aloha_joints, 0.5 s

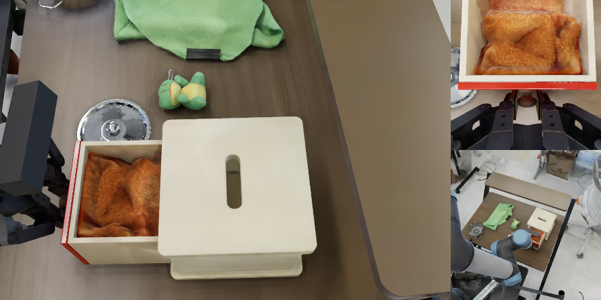R joints -227 -67 133 -169 -77 -43, 463 -222 54, 31 -1 -95, -5 -100 0, 22. Camera 628 -414 541, 3 45 -89, 100 -7 0
[-3.962, -1.170, 2.318, -2.949, -1.351, -0.745, 0.26]

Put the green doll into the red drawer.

[-3.969, -1.280, 2.326, -2.841, -1.356, -0.754, 0.80]
